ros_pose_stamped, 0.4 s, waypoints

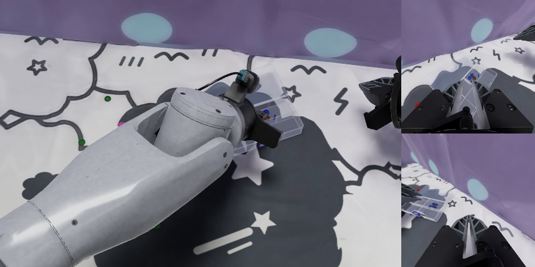R 618 -275 73, 62 48 -62, 62 -79 0, 0. L 576 -101 45, 61 -30 -73, -45 -89 -1, 17. Camera 89 -54 842, 49 3 -87, 6 -100 0
right_pose: {position: {x: 0.6185, y: -0.2753, z: 0.0725}, orientation: {x: -0.850, y: -0.293, z: -0.413, w: 0.143}}
right_gripper: {position: 0.0000}
left_pose: {position: {x: 0.5763, y: -0.1014, z: 0.0454}, orientation: {x: 0.905, y: -0.216, z: 0.357, w: 0.080}}
left_gripper: {position: 0.0175}

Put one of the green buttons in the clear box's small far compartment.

right_pose: {position: {x: 0.6185, y: -0.2756, z: 0.0725}, orientation: {x: -0.850, y: -0.293, z: -0.413, w: 0.143}}
left_pose: {position: {x: 0.5285, y: 0.0588, z: 0.0399}, orientation: {x: 0.886, y: -0.357, z: 0.276, w: 0.109}}
left_gripper: {position: 0.0187}
